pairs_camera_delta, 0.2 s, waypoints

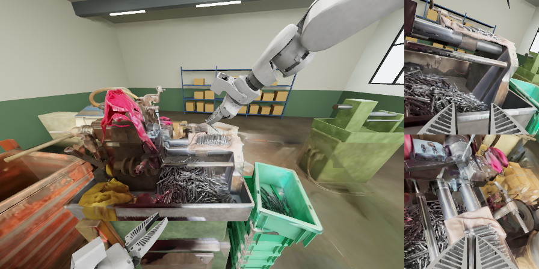R 35 -61 524, -47 38 80, 35 -75 56, 8. L -157 316 417, 54 -23 81, 82 -6 -57, 43. Base. Camera 359, 0 -89 -45

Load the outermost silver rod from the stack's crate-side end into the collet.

R: position x=+0 y=+0 z=+1 rotation rx=+0.0 ry=+0.0 rz=-0.1 grip=-8 | L: position x=+55 y=-109 z=+71 rotation rx=+10.4 ry=-0.7 rz=-15.7 grip=+2 | base forward=+0 left=+0 turn_left=+0.0
